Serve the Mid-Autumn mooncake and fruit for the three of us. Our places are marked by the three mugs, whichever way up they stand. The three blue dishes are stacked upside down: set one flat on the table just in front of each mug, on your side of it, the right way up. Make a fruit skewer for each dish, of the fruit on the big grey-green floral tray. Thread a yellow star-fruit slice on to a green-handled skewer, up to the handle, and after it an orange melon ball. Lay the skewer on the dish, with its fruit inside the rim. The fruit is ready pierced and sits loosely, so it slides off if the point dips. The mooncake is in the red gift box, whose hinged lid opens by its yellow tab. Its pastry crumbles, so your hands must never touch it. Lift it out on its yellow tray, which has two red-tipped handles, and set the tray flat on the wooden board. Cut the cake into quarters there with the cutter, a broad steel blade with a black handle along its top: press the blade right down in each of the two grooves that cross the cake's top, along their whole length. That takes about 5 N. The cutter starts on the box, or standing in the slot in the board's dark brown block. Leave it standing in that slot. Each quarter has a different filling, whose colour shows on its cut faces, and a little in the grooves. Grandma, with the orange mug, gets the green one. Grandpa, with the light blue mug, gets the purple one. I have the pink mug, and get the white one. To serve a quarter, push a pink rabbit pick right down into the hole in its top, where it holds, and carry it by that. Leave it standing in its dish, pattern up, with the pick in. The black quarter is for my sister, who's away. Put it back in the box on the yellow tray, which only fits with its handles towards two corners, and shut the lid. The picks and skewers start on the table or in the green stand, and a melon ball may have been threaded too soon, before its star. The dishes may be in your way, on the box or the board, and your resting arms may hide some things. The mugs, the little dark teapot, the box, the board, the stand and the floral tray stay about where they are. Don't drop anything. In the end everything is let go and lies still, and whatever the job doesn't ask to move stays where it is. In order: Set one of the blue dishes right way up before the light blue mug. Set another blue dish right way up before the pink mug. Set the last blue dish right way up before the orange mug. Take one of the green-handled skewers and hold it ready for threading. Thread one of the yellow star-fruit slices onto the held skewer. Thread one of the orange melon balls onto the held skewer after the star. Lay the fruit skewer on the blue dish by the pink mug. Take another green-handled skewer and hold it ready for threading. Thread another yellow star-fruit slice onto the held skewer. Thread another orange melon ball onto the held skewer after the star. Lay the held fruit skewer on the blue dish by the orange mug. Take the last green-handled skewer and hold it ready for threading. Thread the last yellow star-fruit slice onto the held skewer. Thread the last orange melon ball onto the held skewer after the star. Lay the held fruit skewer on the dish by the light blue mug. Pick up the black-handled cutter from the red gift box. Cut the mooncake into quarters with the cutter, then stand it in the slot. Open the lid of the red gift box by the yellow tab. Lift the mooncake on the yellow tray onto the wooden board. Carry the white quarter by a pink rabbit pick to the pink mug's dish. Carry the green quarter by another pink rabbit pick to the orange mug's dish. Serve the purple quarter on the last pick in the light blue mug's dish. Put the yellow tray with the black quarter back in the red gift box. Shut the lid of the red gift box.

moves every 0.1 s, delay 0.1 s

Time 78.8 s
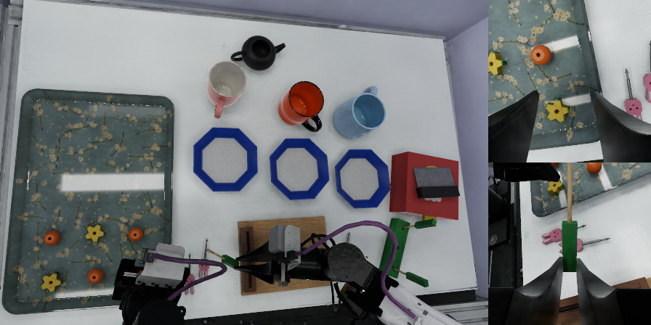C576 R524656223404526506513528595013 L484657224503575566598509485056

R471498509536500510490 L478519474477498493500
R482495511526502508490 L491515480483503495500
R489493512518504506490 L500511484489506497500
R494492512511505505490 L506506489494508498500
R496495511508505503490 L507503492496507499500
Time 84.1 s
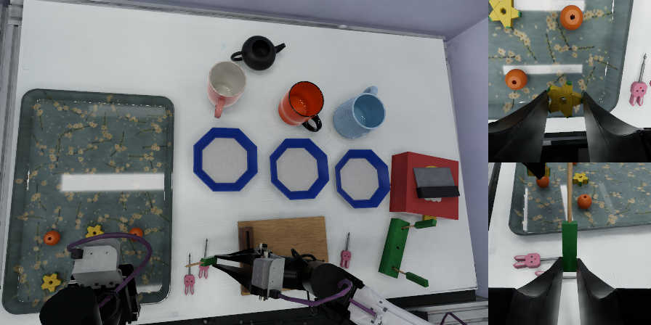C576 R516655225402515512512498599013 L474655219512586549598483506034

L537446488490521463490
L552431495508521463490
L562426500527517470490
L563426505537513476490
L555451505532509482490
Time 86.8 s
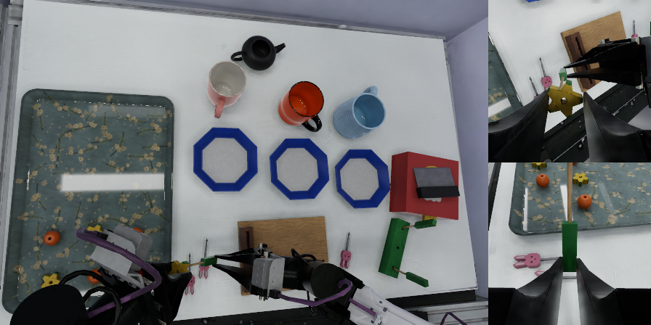C576 R516655225402515512512498599013 L501629228560556557579445472034

L501506504501497503490
L501506504501497503490
L499505504501497502490
L498503504501497502490
L497502504501497502490
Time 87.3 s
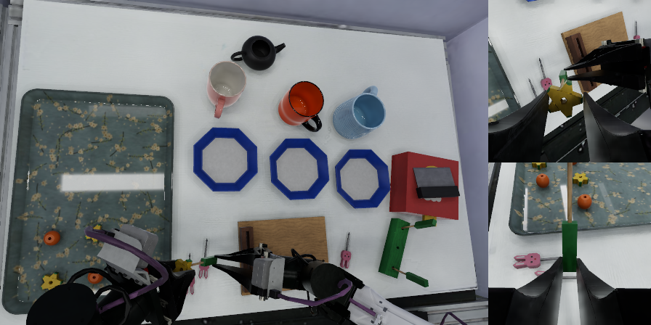C576 R516655225402515512512498599013 L502631228560556558579445472034

L497502503501498503490
L497502503501498503490
L497502503501498503490
L498502502
L499501501
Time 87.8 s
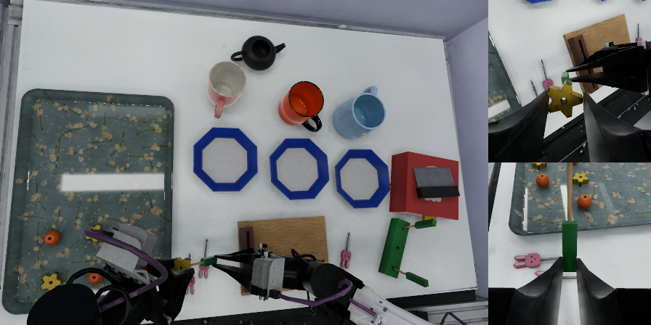C576 R516655225402515512512498599013 L501631229558556559580447473034

hold
hold
hold
hold
L502503500
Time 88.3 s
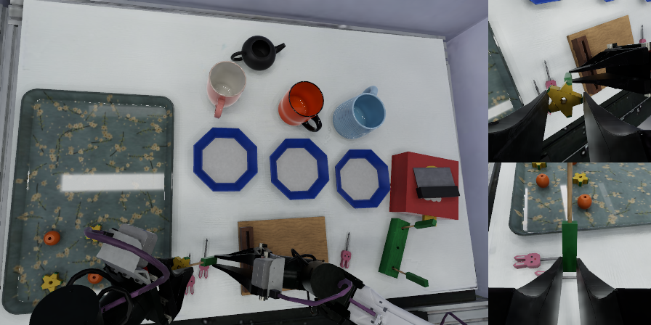C576 R516655225402515512512498599013 L501631229557557560581448473034

L504505500
L507511499
L509513500
L510515500
L510516501
L510516502
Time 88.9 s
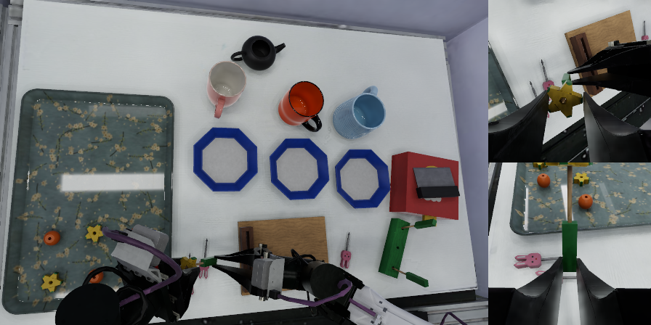C576 R516655225402515511511498599013 L505637228558557558580448472034

L510516502
L510516502
L510515503
L506509503
L502504504
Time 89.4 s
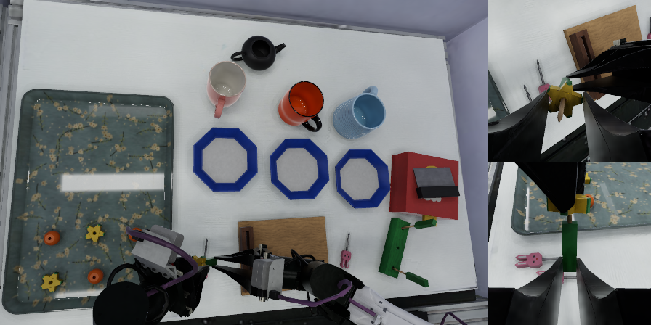C576 R516655225402515511511498599013 L510644227558558558580448472034

L499499504
L499499503
L499499502
L499499502
L499499502
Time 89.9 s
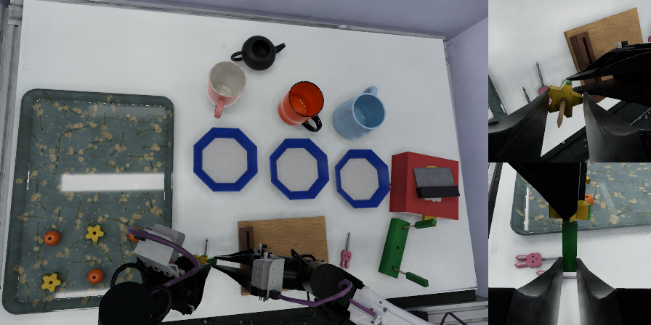C576 R516655225402515511511498599013 L509644228557557559581448473034

hold
L499499501500500500517
L500500501500500500517
L500500501500500500515
hold
hold
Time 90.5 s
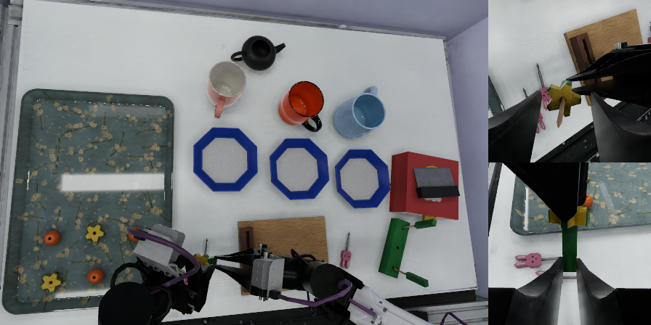C576 R516655225402515511511498599013 L510644228557557559581448473050

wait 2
L494494493
L487489487499500500500
L473490485499503505500
L464491484501508510500
L457511500504516521500
L455533512506523531500
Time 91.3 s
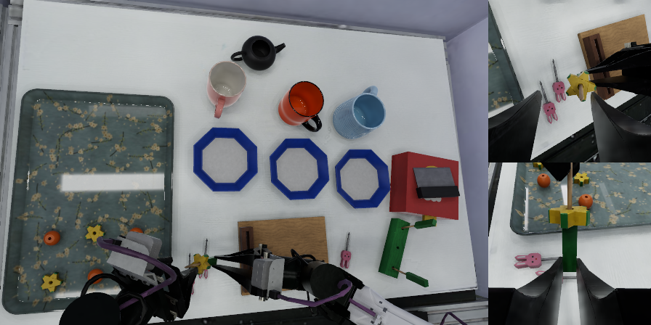C576 R516655225402515511511498599013 L498640228552557563584454473050

L454550522506527537500
L446557530507525542500
R498494498501498503490 L450545529510522538500
R498493497502497504490 L453533529513518534500
R498495495501496503490 L465516524513511525500
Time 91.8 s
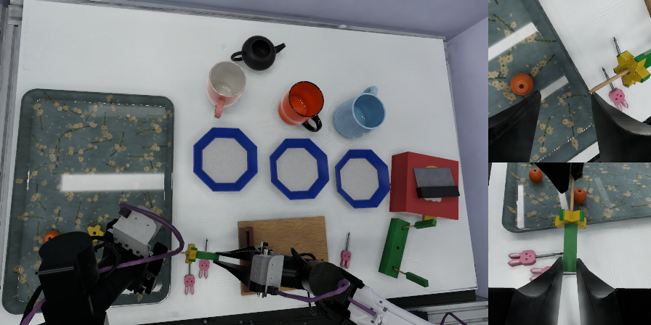C576 R516655226402514514514497599013 L484659235543576550585484451051

R500501496 L481505514510508515500
R502508498498500497490 L491503505505506508500
R502510500498501496490 L496503500502504505500
R503510501498502496490 L498504498500503503500
R503510501498502497490 L498504496
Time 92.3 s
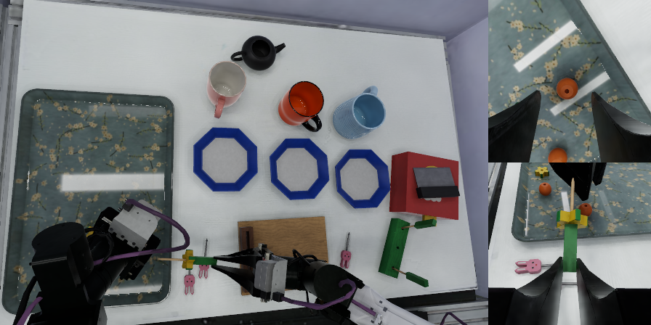C576 R516653225401511511510496599013 L479659240537576554583500445051

R502509502498502497490 L499504496
R502507502499502497490 L500503496
R502507501499502498490 L500502497
R501505501 L500502497
R501502501 L500501497
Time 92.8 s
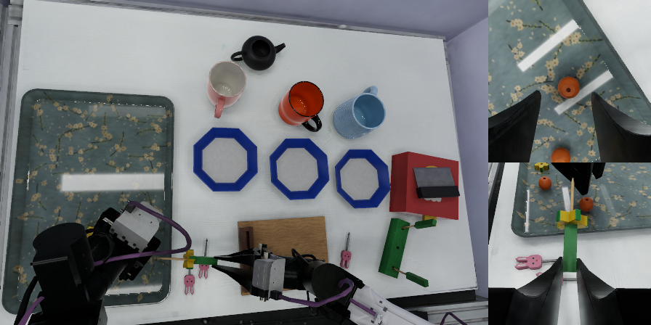C576 R516654225402514511511497599013 L479660240536576554582501443051

R501502500 L500501498
R500502499 L501501498
L501501498
hold
hold
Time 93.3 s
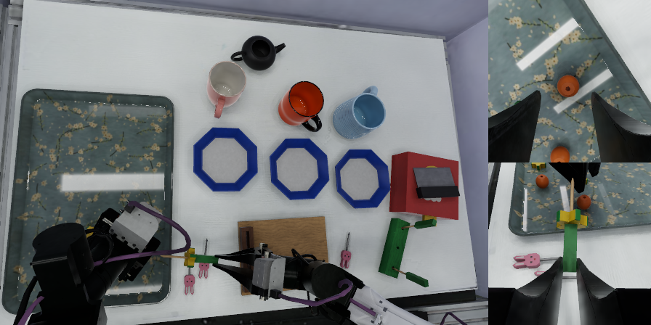C576 R516655225402514512512497599013 L479660239536576553582500443051

hold
hold
hold
hold
hold
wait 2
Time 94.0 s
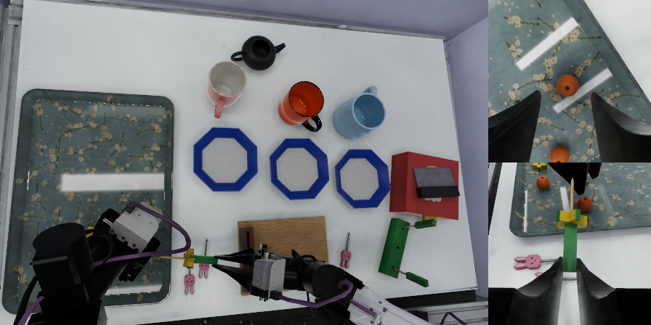C576 R516655225402514512512497599013 L479660239536577553582500443051

hold
L500506501
L500513501
L500518502
L499518505
L499514508504500500500
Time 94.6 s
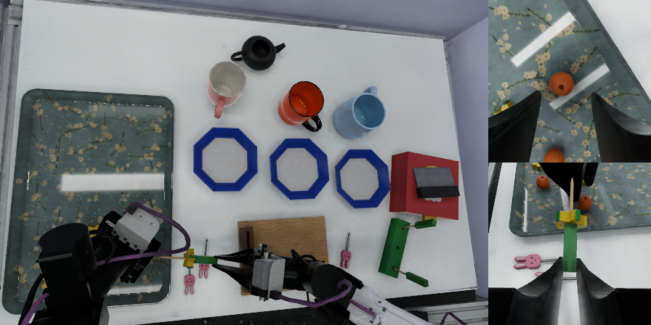C576 R516655225402514512512497599013 L479666236537579550582497443051

L499511510505500500500
L499510510505500500500
L499510511505500500500
L499505510505500500500
L499500510505500500500
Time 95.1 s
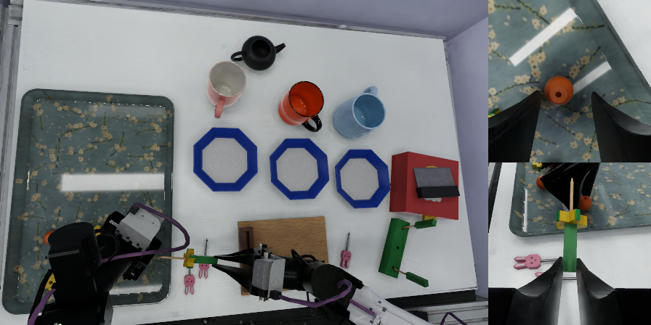C576 R516655225402514512512497599013 L479672236537579549582497443051

L499496510505500500500
L499496509505500500500
L499496508504500500500
L499497507504500500500
L499497505
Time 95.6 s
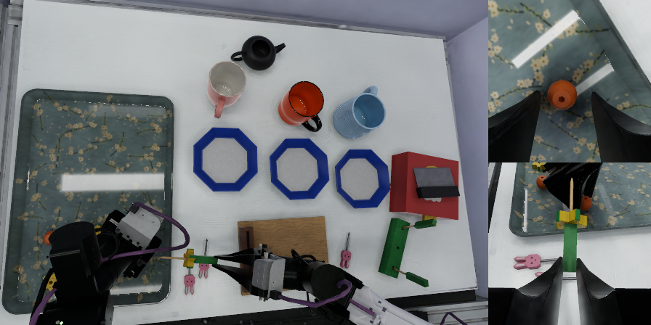C576 R516655225402514512512497599013 L479672238537577552582499443051

L500498504
L500499502
L501499500
hold
hold
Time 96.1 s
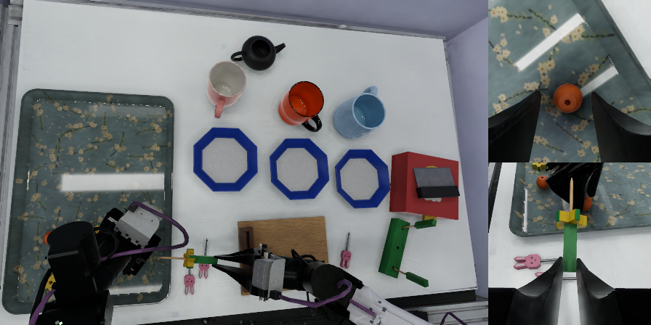C576 R516655225402514512512497599013 L479672239537576553583500444051

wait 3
L500499500500500500465
L500499500500500500465
L500499500500500500476
L500499500500500500489
L500499500500500500489
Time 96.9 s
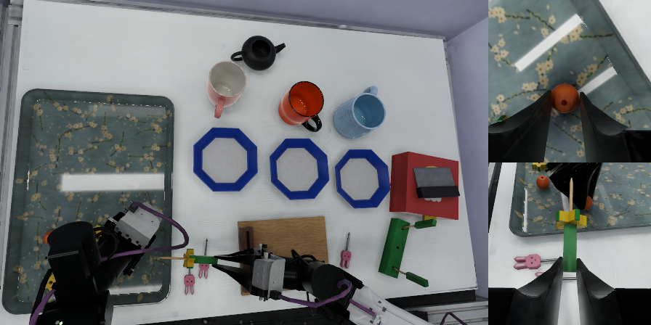C576 R516655225402514512512497599013 L479671239537576553582500443028

L500500500500500500490
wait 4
L500490499
L500481499
L503461496499498497490
L506445496499496494490
L515433485496491484490
L523432471491487476490
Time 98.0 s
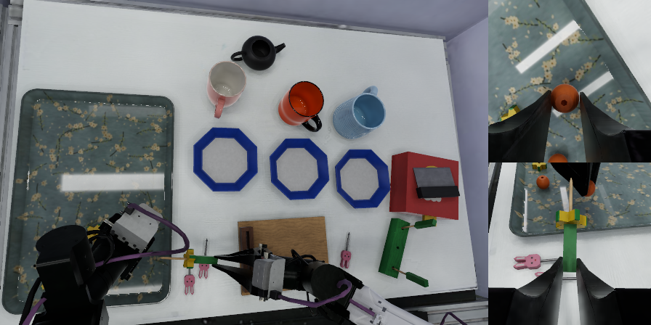C576 R516655225402514512512497599013 L480657239538573557584499445028

L530434460486484468490
L534434455484484464490
L534439458484484464490
L533443461484485466490
L531466470486489473490
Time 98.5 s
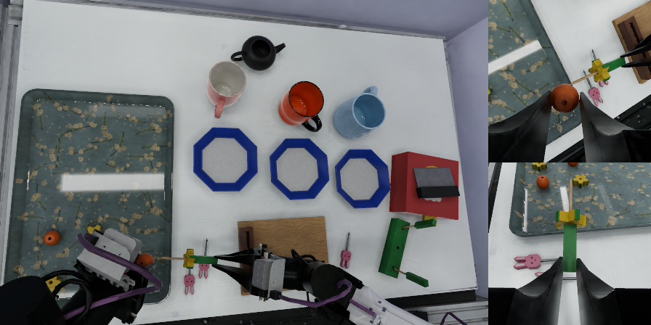C576 R516655225402514512512497599013 L489631228551561561586465463028

L528486479487492479490
L519499488490495487490
L512503494492497492490
L505502499495498495490
L503502501496499497490
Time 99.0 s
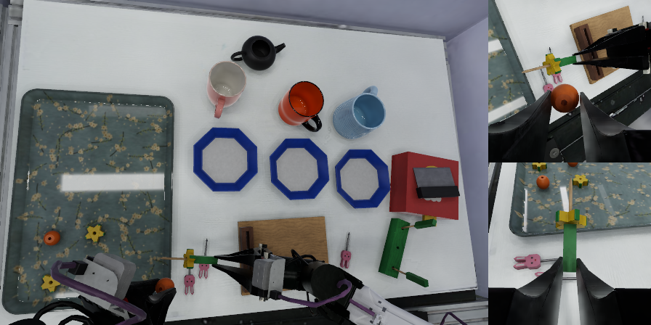C576 R516655225402514512512497599013 L495627222556556561581449472028

L502502502497500498490
L502502502
L502502502
L502501501
hold
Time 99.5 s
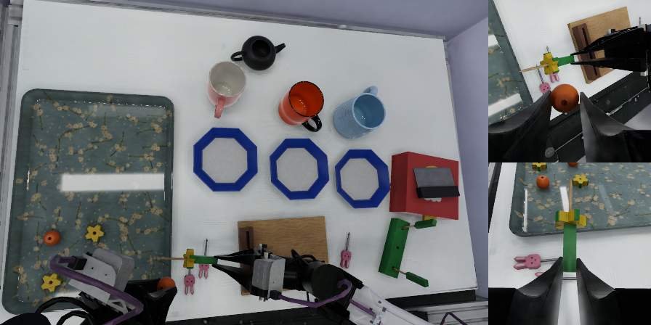C576 R516655225402514512512497599013 L496627222557557559581447474028

hold
hold
hold
L492500497498498497490
L484501494494495494490
L476502489489493490490
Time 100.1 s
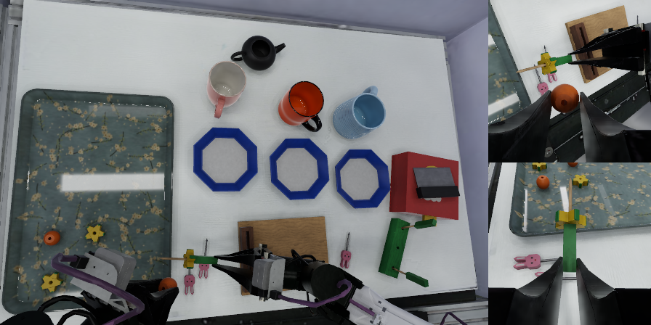C576 R516655225402514512512497599013 L494627222557556560580444476028

L473502483486493488490
L474502481483494482490
L476503480481493478490
L484513488479493471490
L492521496478492467490
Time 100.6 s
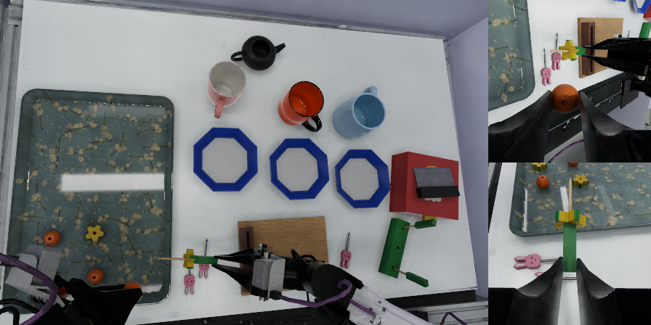C576 R516655225402514512512497599013 L479633220559558557566425509028

L502526506480492466490
L507530513480490467490
L511522515486491475490
L512516515490491481490
L511504510495494489490
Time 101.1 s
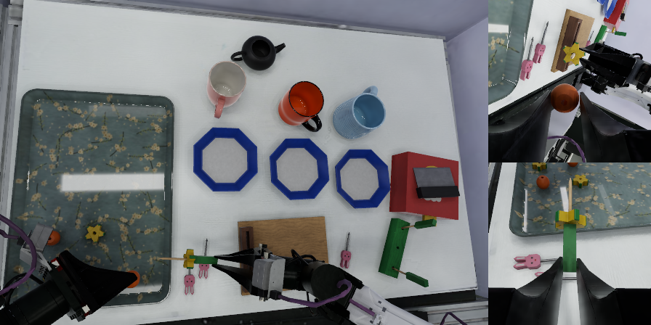C576 R516655225402514512512497599013 L481647223573547549534412534028

L506498507498495492490
L502494504499496495490
L502494501499498496490
L503494499499499496490
L503494498499499496490
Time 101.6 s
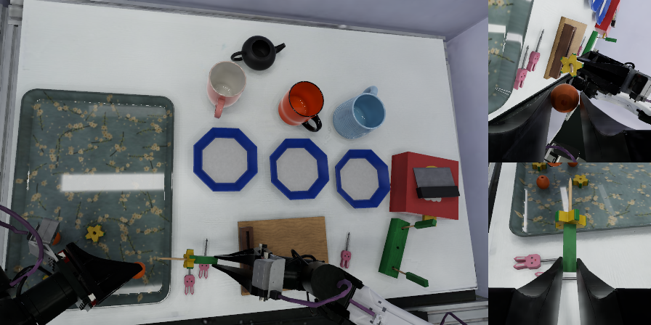C576 R516655225402514512512497599013 L481647226573545552529411535028

L503494498499499496490
L503495497498499497490
L502497497
L502498497
L501499498
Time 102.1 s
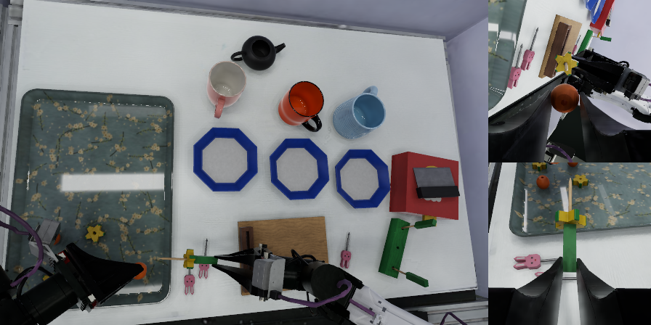C576 R516655225402514512512497599013 L482646225574543552526411537028

hold
hold
hold
hold
hold
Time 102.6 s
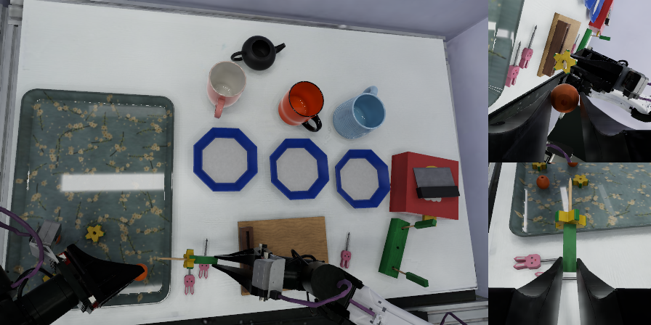C576 R516655225402514512512497599013 L483646225574543551526411537028

L501503507501500502490
L502506513501500504490
L503508517502500505490
L503509520502500506490
L503508516502499506490
L502508512502499505490
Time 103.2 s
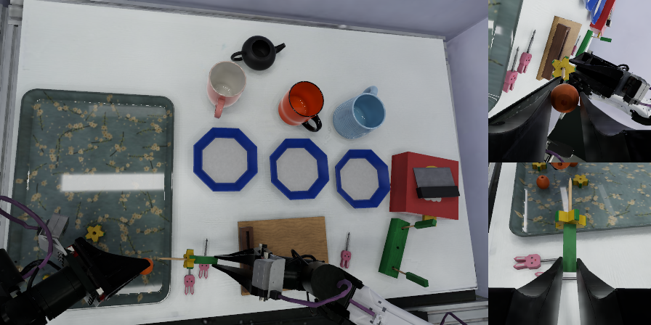C576 R516655225402514512512497599013 L485647228574544550527411537028

L502507508502499505490
L501507506501499505490
L502507505501499504490
L502507505502499505490
L499507505502499505490
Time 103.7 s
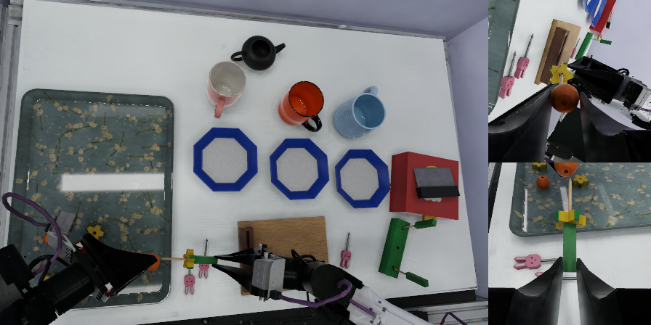C576 R516655225402514512512497599013 L488648229574544551526411538028

L497506506502500505490
L496506506501500505490
L496506505501500505490
L496506505501500505490
L496506505501500504490
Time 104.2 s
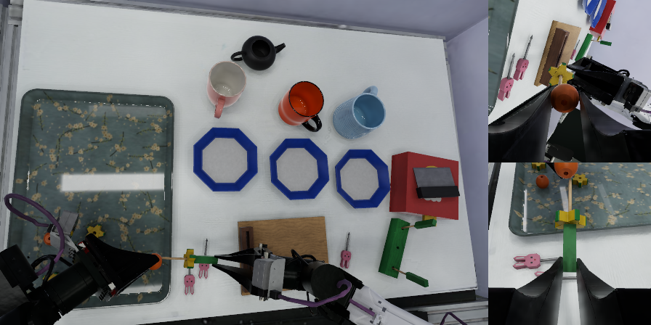C576 R516655225402514512512497599013 L488648229573544552527411537028

L496505504501500504490
L497504502
L499502501
hold
hold
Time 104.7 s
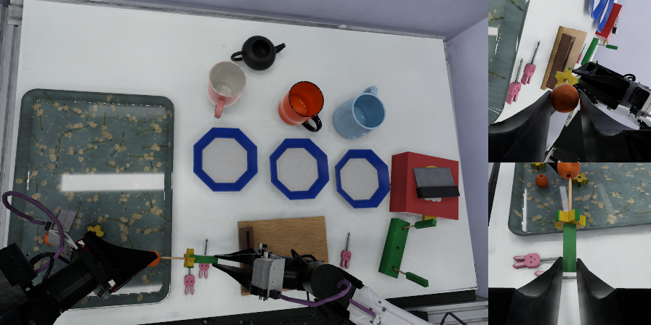C576 R516655225402514513512497599013 L487650230571547552531412536028

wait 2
L504500499
L507501499
L507501499
L504500499
L501498499
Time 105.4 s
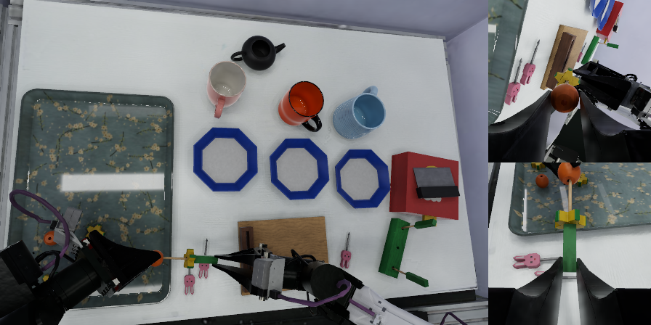C576 R516655225402514512512497599013 L489650230572547551531412537028

hold
hold
hold
hold
hold
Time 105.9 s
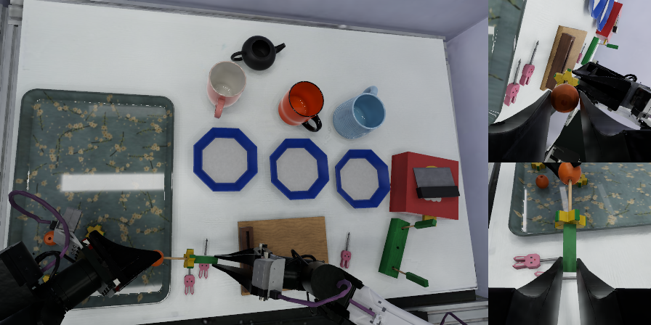C576 R516655225402514512512497599013 L489650230572546552531412536028

L504502499
L508503499
L515505498
L520505498
L522506500
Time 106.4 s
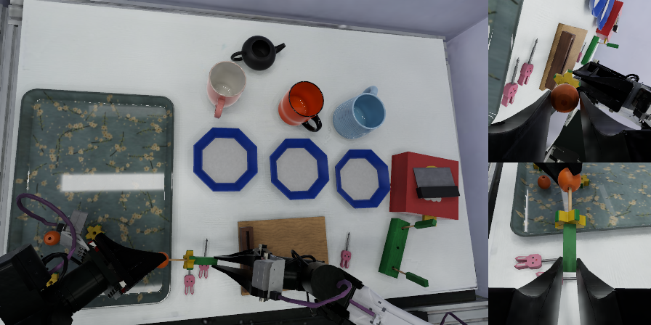C576 R516655224402514511511497599013 L493651228572546551531412536028

R501500503 L522506502
R501500504 L514503504
R501500504 L506501505
R501500504 L500499506
R501500503 L499499505
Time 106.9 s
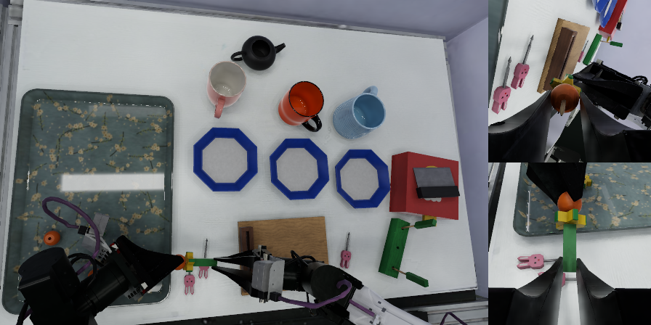C576 R516655224402514511511497599013 L499653228572547552531412537028

L499500504
L500500503
L500500503
hold
hold
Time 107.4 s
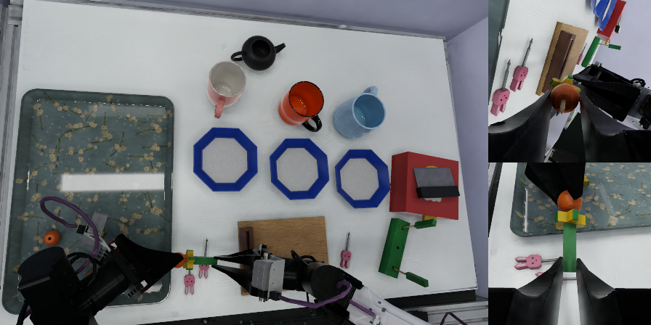C576 R516655225402514512512497599013 L499653229571547552531412536028

hold
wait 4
R500500499500499499490
hold
R500500499499499497490
R499500499499499495490
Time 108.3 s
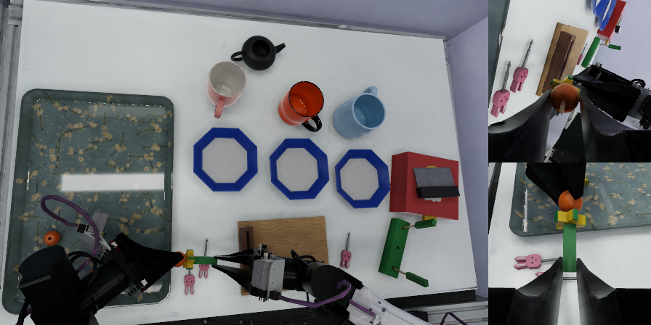C576 R516655225402514512512497599013 L499653229571547552531412537028

R499500499499499492490
R500500498498500491490 L501498499
R501501498498500488490 L501498499
R502503499498500487490 L501498499
R502504499498500484490 L501498499
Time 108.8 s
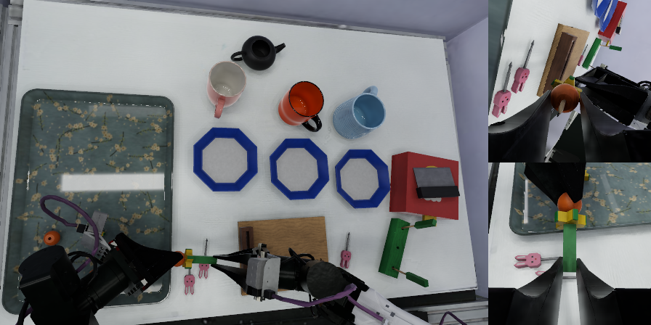C576 R515654225403523511511498599013 L498653229571547553531412537028

R502505498498501483490
R502505498498501481490
R502505498498502481490
R502505498499501480490
R502505498499501480490
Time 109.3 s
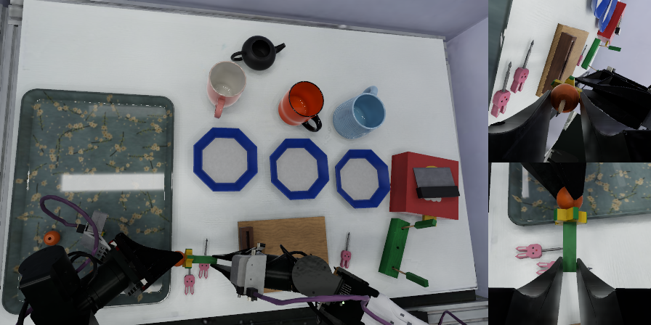C576 R515654226409541510510500599013 L498653229571547553530412538028

R503505498499501480490
R503505498499501480490
R503506498499501480490
R502508499499501481490
R502509500500501482490 L499503500
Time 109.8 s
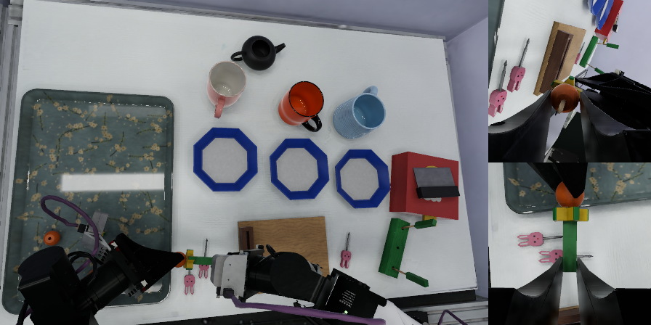C576 R515653225420559509511500599013 L499652229572545552529411536028

R502510500500501483490 L498503500
R502509500500501484490 L498503500
R502509500500501485490 L498503501
R502509501501501487490 L498502501
R502508501501500489490 L498502502
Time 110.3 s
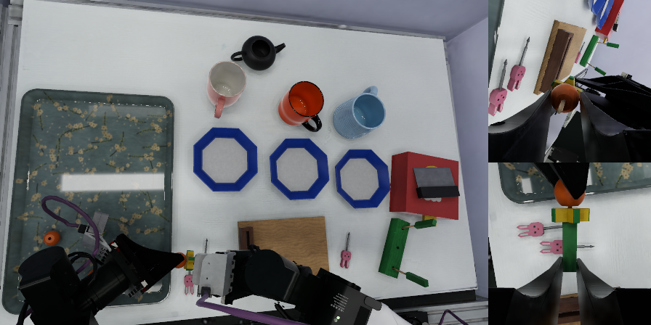C576 R515653225430571507511501599013 L499652229572545552530412536028

R502508501502500491490 L498502502
R502508501502500493490 L498502502
R502507502502500495490 L498501502
R502507502502500496490 L498501502
R502507502502500496490 L498501502
